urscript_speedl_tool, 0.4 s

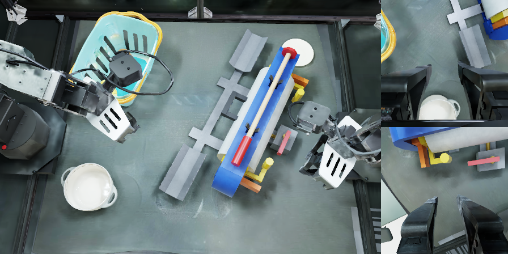R 241 678 177, -35 94 3, 56 18 81, 27. L -141 649 263, 37 92 12, 64 -17 -75, 35. Camera 855, -1 93 36, 100 1 0

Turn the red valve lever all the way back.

speedl(in_tool([-0.001, -0.047, -0.026, -0.01, 0.01, 0.00]), a=5) # right
rq_move(128) # right
speedl(in_tool([0.000, 0.000, 0.000, 0.00, 0.00, 0.00]), a=5) # left
rq_move(127) # left
